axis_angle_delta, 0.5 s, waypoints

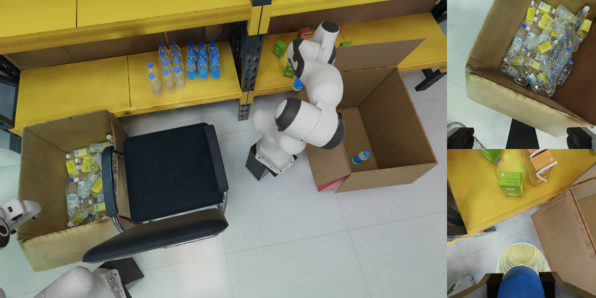R 136 -842 683, 5 0 -100, -78 -63 -4, 30. L 325 534 689, -2 1 -100, -1 -100 -1, 78. Camera -223 -28 1734, 26 -22 -94, -63 -77 0

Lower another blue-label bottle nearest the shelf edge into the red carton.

right position: -12.4 -18.0 -3.6; rotation: -0.07 0.11 -0.99 20.0; gripper: 0.0
